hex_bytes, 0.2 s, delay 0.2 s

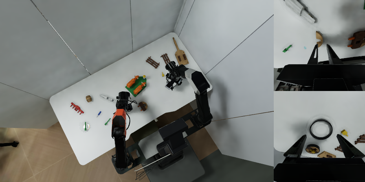R 279 1415 402, 0 100 0, -82 0 57, 94. L -87 1413 175, 0 100 -1, 96 0 27, 26. Camera 1462, 0 98 22, 100 0 0

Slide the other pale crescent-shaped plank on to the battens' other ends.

80080080080680480C0087FB7FC84E800800800BBD
